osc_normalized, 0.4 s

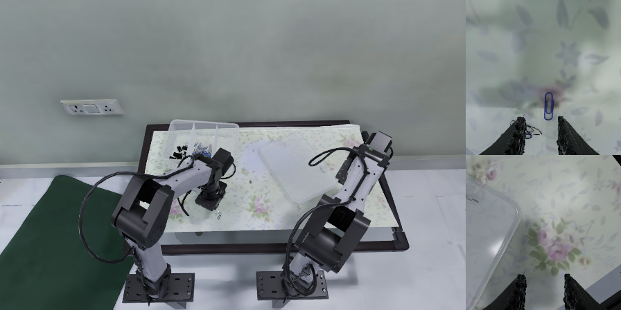R 269 -407 136, 25 -20 -95, -61 -79 1, 30. L 258 38 30, 0 -1 -100, 88 -48 1, 25. Camera -153 -37 938, 56 0 -83, -2 -100 -2

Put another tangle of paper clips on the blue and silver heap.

[0.000, 0.000, 0.000, 0.000, 0.000, 0.000, 0.35, -0.002, 0.001, -0.004, 0.000, 0.000, 0.000, 0.46]
